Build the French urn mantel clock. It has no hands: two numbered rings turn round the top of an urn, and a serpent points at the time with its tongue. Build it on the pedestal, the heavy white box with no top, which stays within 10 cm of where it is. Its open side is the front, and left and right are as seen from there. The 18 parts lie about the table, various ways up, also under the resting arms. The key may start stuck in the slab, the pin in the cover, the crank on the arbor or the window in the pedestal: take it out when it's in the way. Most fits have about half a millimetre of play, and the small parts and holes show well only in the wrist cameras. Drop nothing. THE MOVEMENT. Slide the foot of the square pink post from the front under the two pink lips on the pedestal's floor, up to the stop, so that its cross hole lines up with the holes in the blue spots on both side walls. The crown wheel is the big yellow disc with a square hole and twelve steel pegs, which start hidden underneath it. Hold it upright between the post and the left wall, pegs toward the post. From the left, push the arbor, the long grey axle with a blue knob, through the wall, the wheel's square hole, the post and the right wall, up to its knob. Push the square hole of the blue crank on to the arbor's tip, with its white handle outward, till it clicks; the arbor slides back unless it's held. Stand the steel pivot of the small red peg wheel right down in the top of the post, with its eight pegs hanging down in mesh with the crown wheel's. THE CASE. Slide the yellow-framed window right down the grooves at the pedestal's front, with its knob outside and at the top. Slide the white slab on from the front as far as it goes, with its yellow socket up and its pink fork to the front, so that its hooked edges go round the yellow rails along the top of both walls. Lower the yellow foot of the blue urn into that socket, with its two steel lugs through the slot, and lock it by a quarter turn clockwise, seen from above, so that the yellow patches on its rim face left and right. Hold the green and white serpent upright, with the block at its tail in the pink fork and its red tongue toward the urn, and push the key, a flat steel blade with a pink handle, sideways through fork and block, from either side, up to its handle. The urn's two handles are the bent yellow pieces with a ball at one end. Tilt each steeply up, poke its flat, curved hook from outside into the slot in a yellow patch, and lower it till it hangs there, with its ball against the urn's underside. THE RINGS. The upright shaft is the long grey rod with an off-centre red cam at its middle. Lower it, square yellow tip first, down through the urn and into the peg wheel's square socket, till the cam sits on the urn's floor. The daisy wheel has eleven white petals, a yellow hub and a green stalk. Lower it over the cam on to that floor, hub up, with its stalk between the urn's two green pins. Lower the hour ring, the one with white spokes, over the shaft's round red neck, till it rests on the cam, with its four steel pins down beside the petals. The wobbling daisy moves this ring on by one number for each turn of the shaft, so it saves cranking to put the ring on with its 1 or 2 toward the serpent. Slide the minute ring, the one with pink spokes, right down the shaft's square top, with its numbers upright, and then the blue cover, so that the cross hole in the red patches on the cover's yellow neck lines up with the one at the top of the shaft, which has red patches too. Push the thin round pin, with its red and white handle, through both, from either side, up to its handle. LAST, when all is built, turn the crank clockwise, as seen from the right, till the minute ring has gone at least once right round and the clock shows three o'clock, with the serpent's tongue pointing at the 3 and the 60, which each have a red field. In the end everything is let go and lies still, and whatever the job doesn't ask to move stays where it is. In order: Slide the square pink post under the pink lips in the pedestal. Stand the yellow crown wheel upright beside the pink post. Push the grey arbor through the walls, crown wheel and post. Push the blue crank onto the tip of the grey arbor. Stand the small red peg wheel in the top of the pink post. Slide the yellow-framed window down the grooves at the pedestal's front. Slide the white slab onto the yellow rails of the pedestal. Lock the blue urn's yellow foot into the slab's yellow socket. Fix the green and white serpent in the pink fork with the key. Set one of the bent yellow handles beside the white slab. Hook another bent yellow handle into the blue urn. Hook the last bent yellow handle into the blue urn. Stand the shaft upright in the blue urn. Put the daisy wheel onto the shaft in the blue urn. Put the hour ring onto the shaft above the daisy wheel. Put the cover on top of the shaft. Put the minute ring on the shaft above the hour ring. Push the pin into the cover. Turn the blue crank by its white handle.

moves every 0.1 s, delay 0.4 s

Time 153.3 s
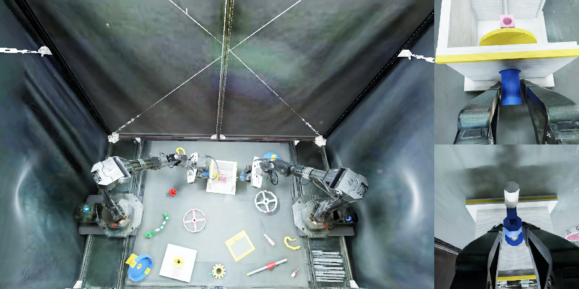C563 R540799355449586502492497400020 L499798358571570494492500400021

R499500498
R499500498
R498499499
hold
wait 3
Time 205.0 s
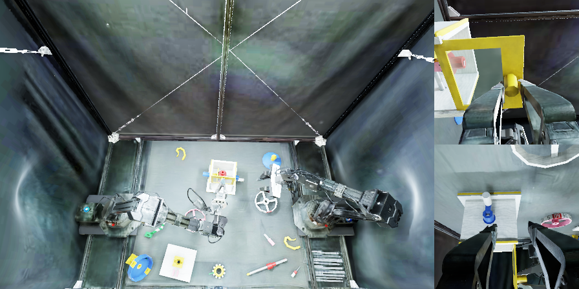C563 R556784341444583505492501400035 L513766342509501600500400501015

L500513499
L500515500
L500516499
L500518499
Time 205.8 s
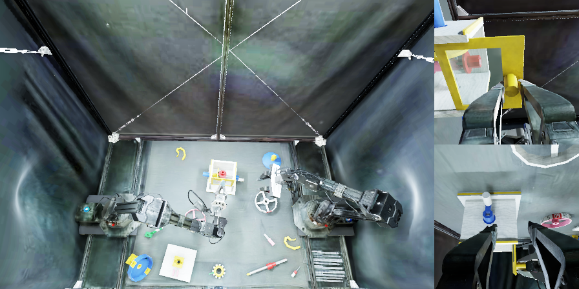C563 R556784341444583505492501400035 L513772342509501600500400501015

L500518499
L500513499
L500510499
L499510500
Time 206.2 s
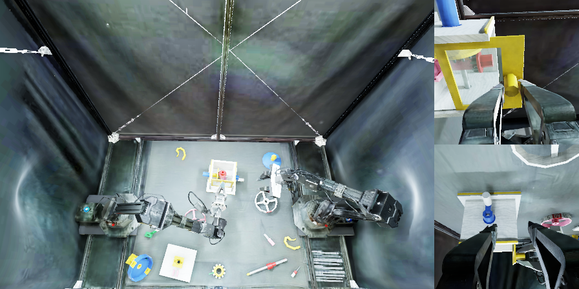C563 R556784341444583505492501400035 L513778342509501600499400501015

L499507499
L500506500
L500506500
L499507500
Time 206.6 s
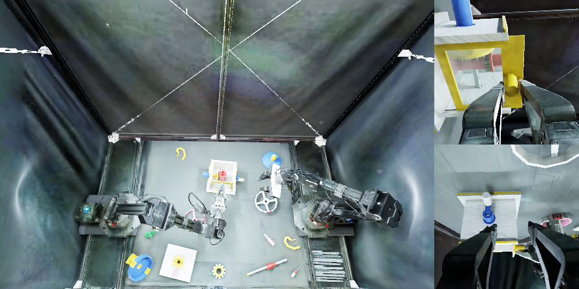C563 R556784341444583505492501400035 L513783342509501600500400501015

L499507500
L500507500
L500507500
L499504500
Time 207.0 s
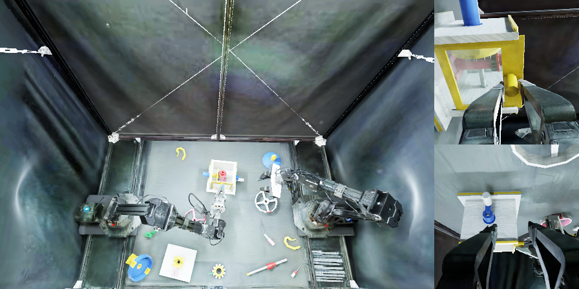C563 R556784341444583505492501400035 L513786342510501600500400501015

L500503500
L500502500
L500502500
hold
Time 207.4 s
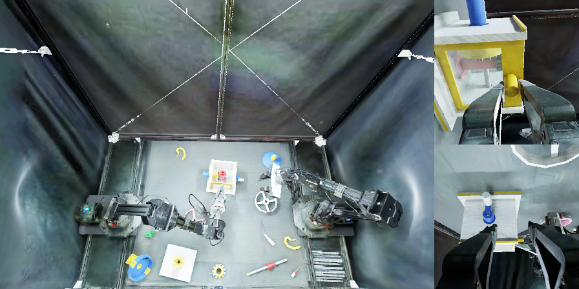C563 R556784341444583505492501400035 L513788342509501600500400501015

hold
L501501500499499501516
L500501500499499501516
L500501500500500501512
L500498500
hold
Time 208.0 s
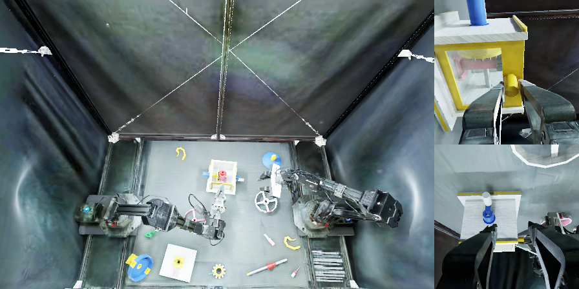C563 R556784341444583505492501400035 L513788342509501600500400501015

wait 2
L499499492
L498499483
L498498470
L498499459
L499489467497501494532
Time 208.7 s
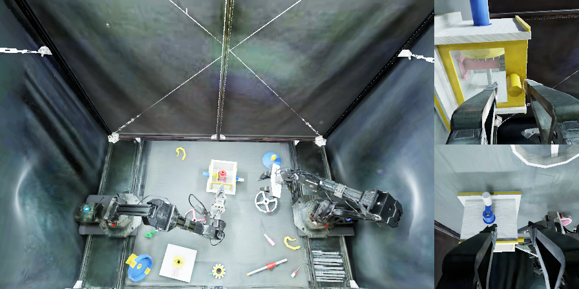C563 R556784341444583505492501400035 L513789342509502600501400502030

L499479480495501489532
L498479491493499483519
L496484494491498479500
L495492492490498478500
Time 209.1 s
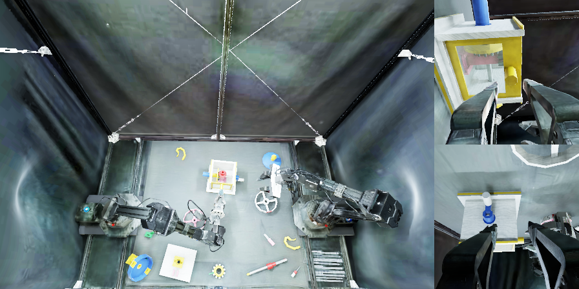C563 R556784341444583505492501400036 L512788334508502600501400502036

L494495490489498478500
L493497488489499478500
L493498488490498479500
L493499488490497479500
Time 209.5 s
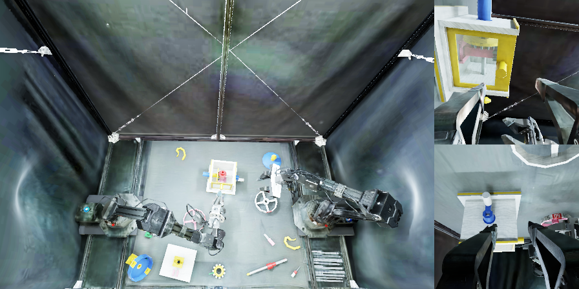C563 R556784341444583505492501400036 L511784331507508599481402509062

L493499488490497478500
L493499487489497478500
L493499487489496479500
L493499488490495479500
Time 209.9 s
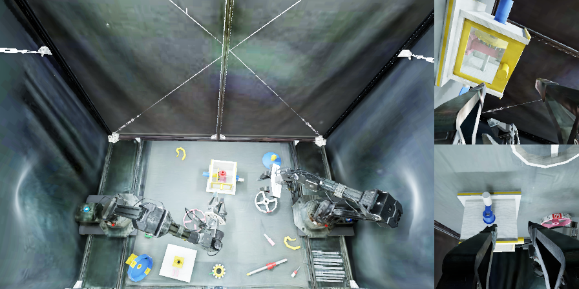C563 R556784341444583505492501400036 L509785329506517598457412518062

L493500487490495479500
L493500487490495479500
L492500486490494479500
L492500486490493479500
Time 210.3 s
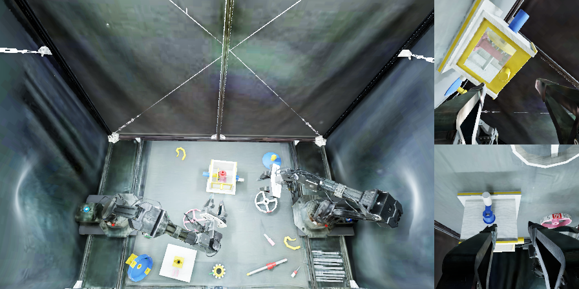C563 R556784341444583505492501400036 L507787326506526596435428524062

L492500486489493479500
L492500485490493480500
L492500485490492480500
L492501485490492480500
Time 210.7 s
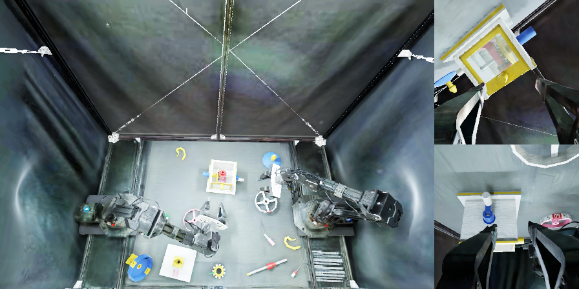C563 R556784341444583505492501400036 L505789323506535594417449524062

L493501484490492479500
L492501484489491480500
L492501483489490480500
L492500484489490480500
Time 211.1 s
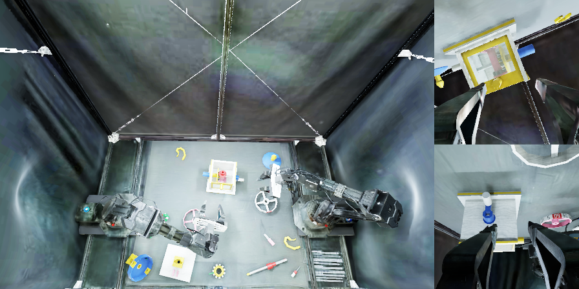C563 R556784341444583505492501400036 L502791320505543590406472519062

L492500483490490480500
L492500483490489481500
L492500482490488481500
L492500484490489483500
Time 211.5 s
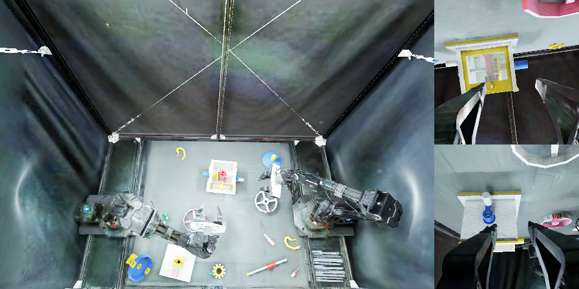C563 R556784341444583505492501400036 L500792316505552585400497508062

L493500485491490485500
L494499486493492487500
L495499487494492488500
L495499487494492489500
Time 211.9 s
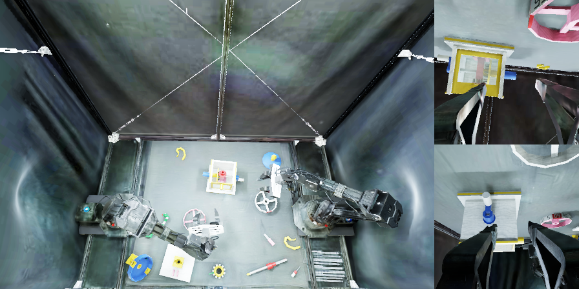C563 R556784341444583505492501400036 L498794312505559580402518493062

L495499487493493488500
L496498488494494490500
L498497491496496493500
L499497493498498496500
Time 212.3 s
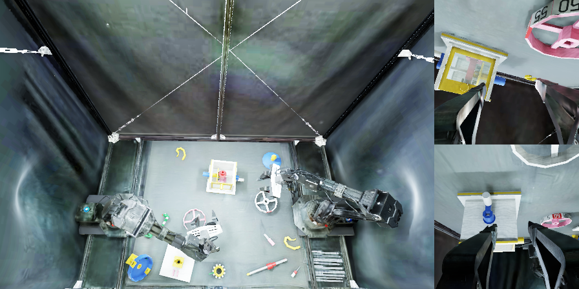C563 R556784341444583505492501400036 L496794309505564577407530481062

L499497493498500497500
L500497494498500497500
L500496494498500497500
L500497495499500497500
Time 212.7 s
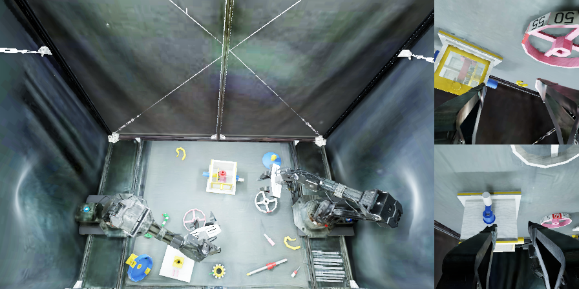C563 R556784341444583505492501400036 L495795307505567574411536474062

L499497496
L499499498
L500499499
hold
hold
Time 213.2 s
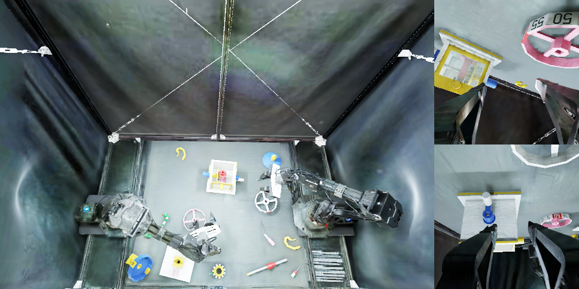C563 R556784341444583505492501400036 L495794306506567574411538473062

L498500495497495494500
L495501490493489489500
L493504486491486487500
L492504485491485486500
L492504486491485487500
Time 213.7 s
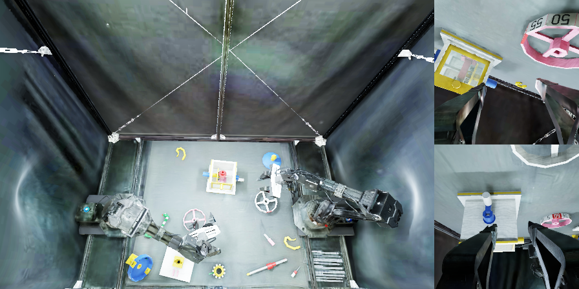C563 R556784341444583505492501400036 L495794305507568573412539472062

L492504485491486487500
L492503485491485487500
L492503484491485488500
L492503485491484489500
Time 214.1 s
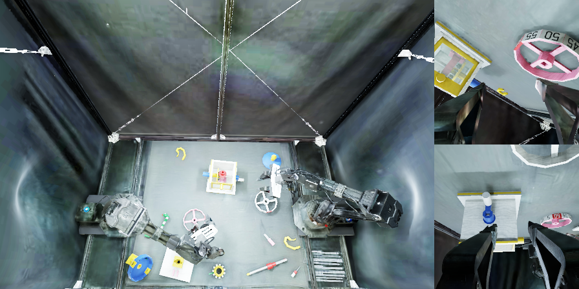C563 R556784341444583505492501400036 L493795301507573568427549454062

L493503484491484489500
L493502484490483489500
L493502484490483489500
L492502484491483489500
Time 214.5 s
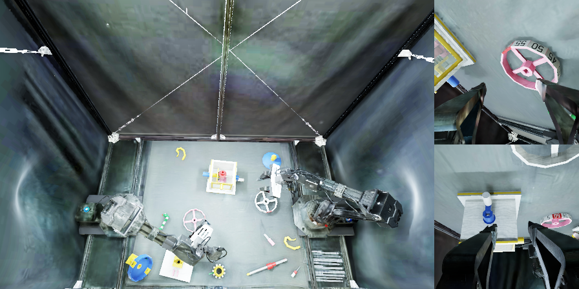C563 R556784341444583505492501400036 L491795296507578562444554438062

L492502483491483490500
L492501483491483491500
L493501484491482491500
L493501484491482492500
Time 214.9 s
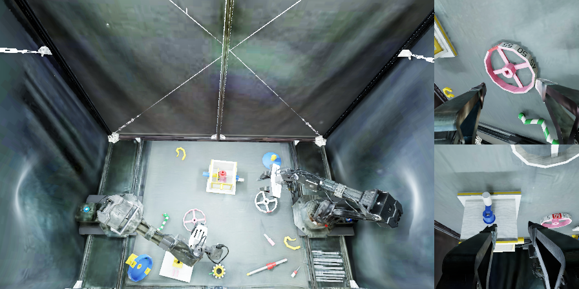C563 R556784341444583505492501400036 L488795290507585553471552420062

L492501483491482492500
L493501483491482492500
L493501483491482492500
L493500483491482493500
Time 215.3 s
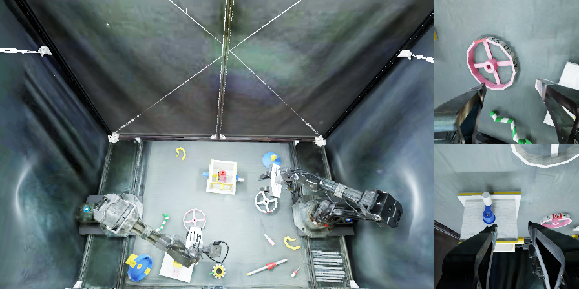C563 R556784341444583505492501400036 L486795285507589545496545411062

L493499483490481494500
L493500483491481495500
L493500483491481495500
L492500483491481495500
